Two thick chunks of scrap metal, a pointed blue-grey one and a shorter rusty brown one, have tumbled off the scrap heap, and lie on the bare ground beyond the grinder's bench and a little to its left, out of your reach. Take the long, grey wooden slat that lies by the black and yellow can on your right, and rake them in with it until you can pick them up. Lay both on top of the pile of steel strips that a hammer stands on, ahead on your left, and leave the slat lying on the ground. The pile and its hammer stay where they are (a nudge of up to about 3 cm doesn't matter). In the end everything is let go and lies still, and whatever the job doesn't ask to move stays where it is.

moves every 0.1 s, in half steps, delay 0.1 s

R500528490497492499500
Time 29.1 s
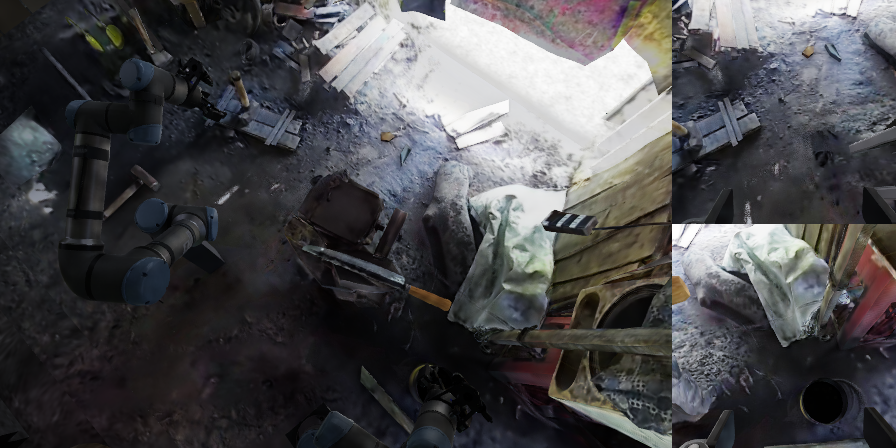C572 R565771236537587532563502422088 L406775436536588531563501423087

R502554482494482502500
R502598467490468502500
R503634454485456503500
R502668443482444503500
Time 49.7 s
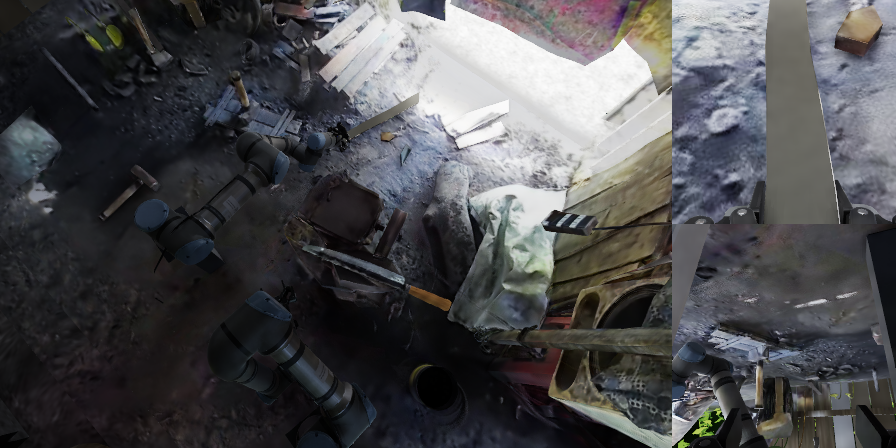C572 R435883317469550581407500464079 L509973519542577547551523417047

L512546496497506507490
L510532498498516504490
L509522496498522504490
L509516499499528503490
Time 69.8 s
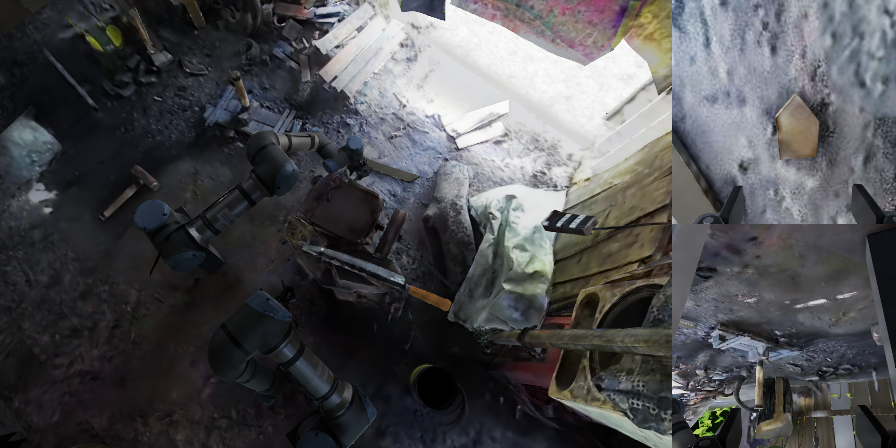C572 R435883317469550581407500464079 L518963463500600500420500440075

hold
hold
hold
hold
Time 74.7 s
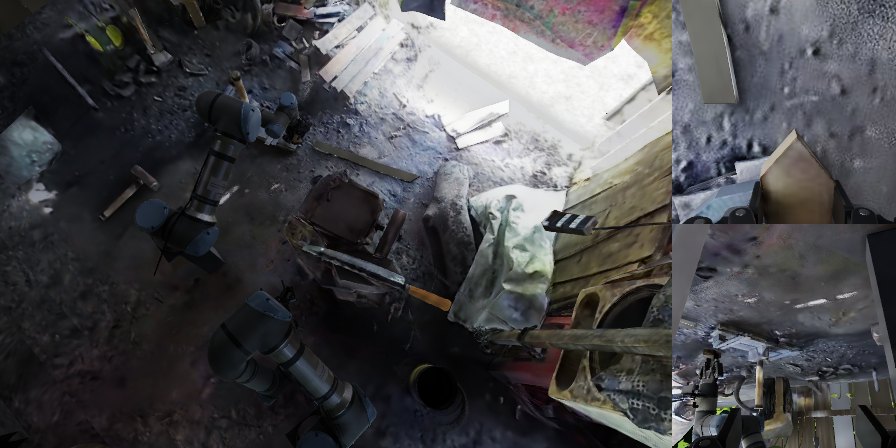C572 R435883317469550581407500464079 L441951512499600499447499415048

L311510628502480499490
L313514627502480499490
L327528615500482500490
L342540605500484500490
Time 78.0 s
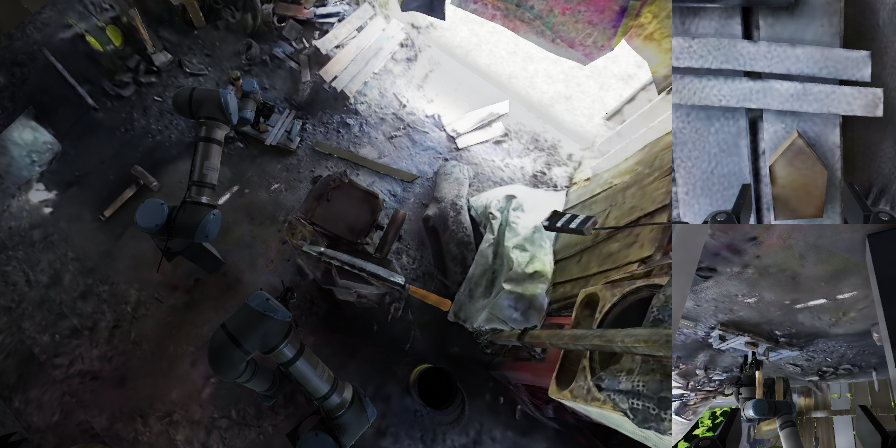C572 R435883317469550581407500464079 L403963538500600501459500409065

L576352452
L562338450497500499512
L548326447497500499512
L534324450497500499519
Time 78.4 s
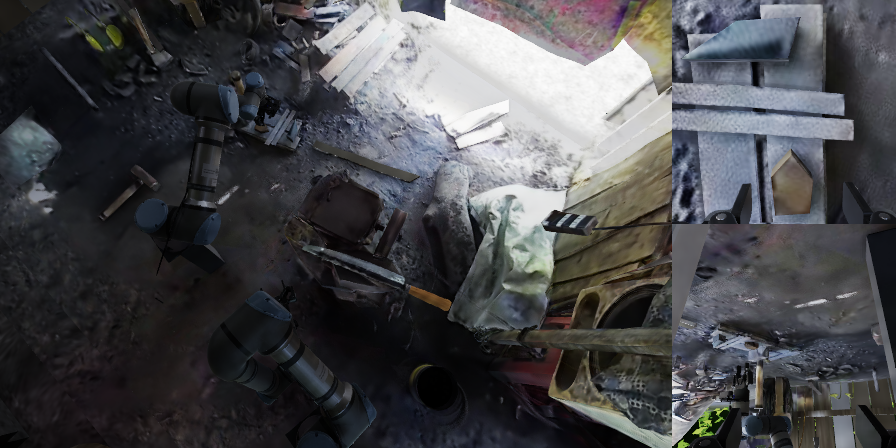C572 R435883317469550581407500464079 L411945532500600500459500409065

L523324452500500500519
L515344458500500500513
L511362463500500500510
L505404472500500500505
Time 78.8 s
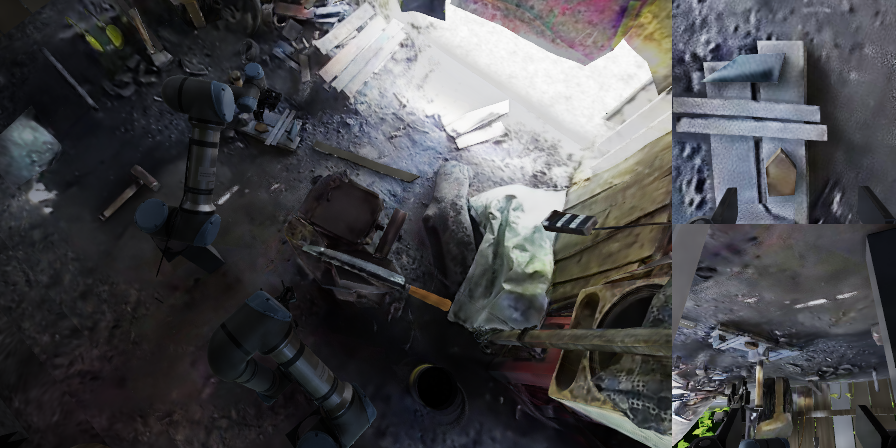C572 R435883317469550581407500464079 L414925527500600500459500409084

L502438482
L502466489
L501484494
L501492497
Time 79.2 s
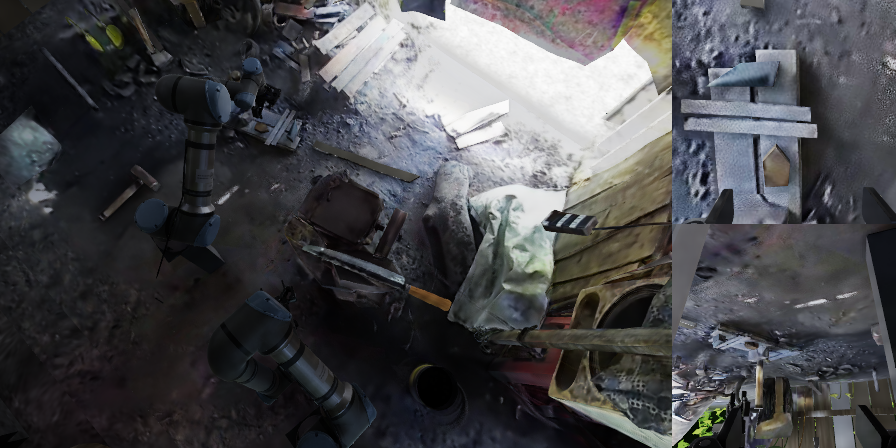C572 R435883317469550581407500464079 L414918525500600500459500409087

L501496497
hold
hold
hold
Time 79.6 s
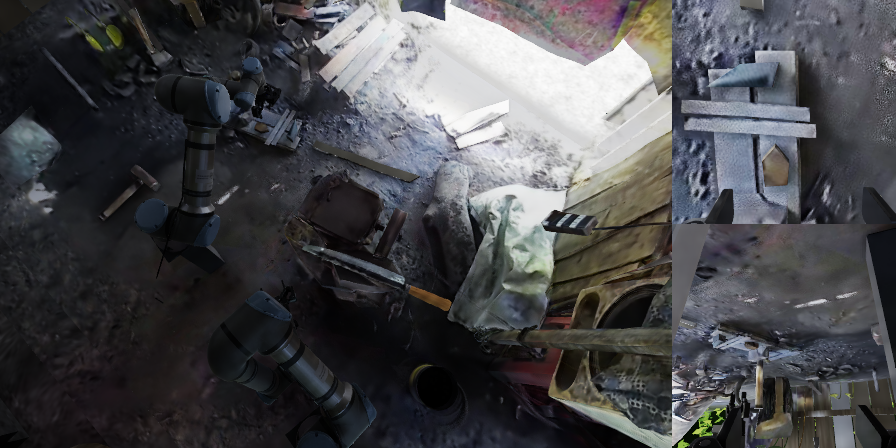C572 R435883317469550581407500464079 L414917525500600500459500409087

hold
hold
hold
hold
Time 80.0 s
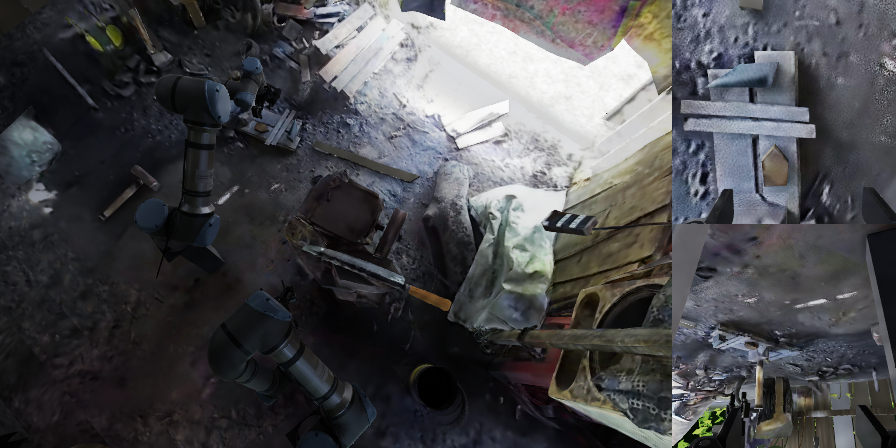C572 R435883317469550581407500464079 L414917525500600500459500409087

hold
hold
hold
hold
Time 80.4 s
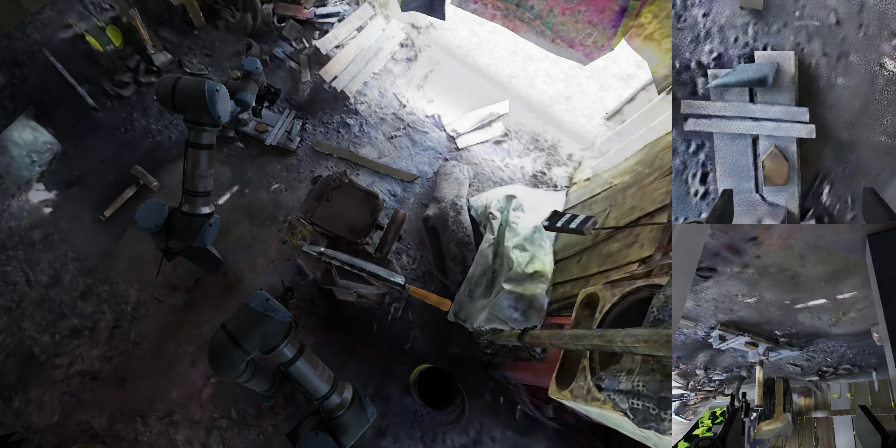C572 R435883317469550581407500464079 L414917525500600500459500409087

hold
hold
hold
hold
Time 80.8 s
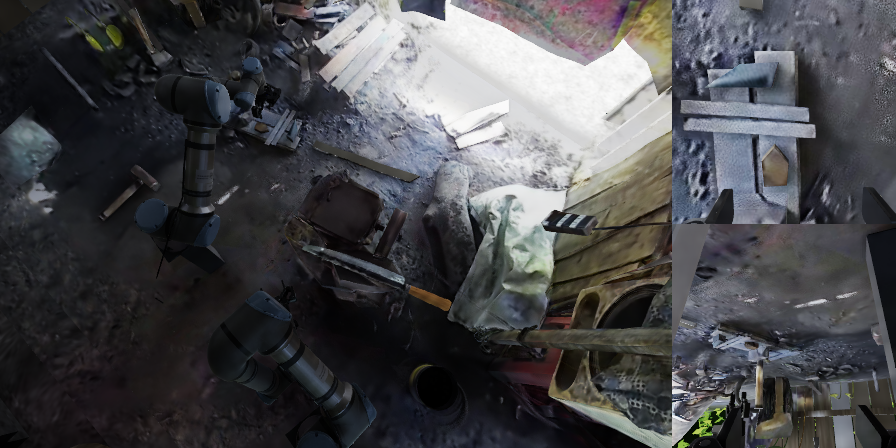C572 R435883317469550581407500464079 L414917525500600500459500409087

done
